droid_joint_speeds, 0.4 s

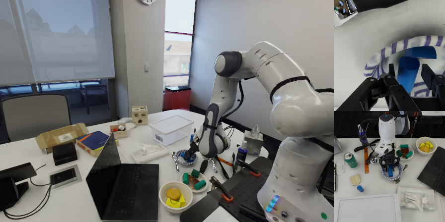R joints -20 58 2 -130 -18 212 -11, 521 -90 25, 42 5 -91, -14 99 -1, 45. Camera -69 565 673, 73 -58 -36, -61 -79 3

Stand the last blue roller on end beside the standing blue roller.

[0.00, 0.00, 0.00, 0.00, 0.00, -0.01, 0.00, 1.00]
